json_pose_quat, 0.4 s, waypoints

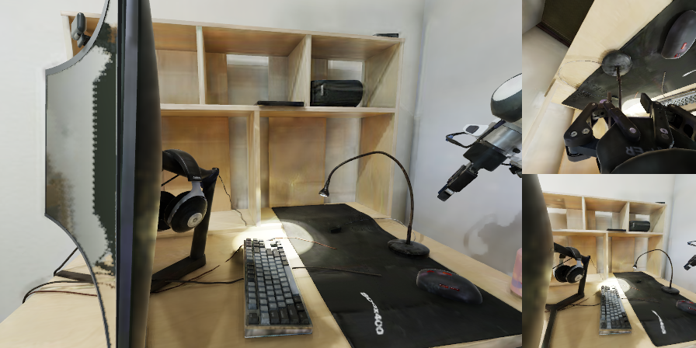R 579 -225 203, 39 36 -85, -67 74 1, 59. Camera 18 407 375, 97 -16 -16, -16 -99 0
{"arm": {"position": [0.579, -0.225, 0.203], "rotation": [0.258, -0.344, 0.897, 0.104], "gripper": 0.059}}

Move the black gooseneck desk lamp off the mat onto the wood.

{"arm": {"position": [0.631, -0.179, 0.092], "rotation": [0.257, -0.344, 0.898, 0.101]}}
